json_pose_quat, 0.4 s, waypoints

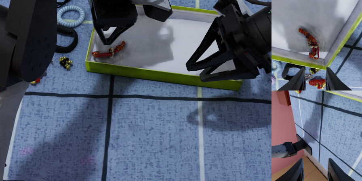R 262 -80 142, -21 77 -61, 1 -62 -79, 35. L 376 73 79, -6 14 -99, -97 -24 3, 30. Camera -122 4 695, 52 2 -85, 4 -100 0
{"right": {"position": [0.262, -0.080, 0.142], "rotation": [0.434, -0.895, -0.051, 0.090], "gripper": 0.035}, "left": {"position": [0.376, 0.073, 0.079], "rotation": [0.038, -0.786, 0.613, 0.069], "gripper": 0.030}}

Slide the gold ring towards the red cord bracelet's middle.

{"left": {"position": [0.383, 0.068, 0.108], "rotation": [0.040, -0.790, 0.610, 0.048], "gripper": 0.029}}
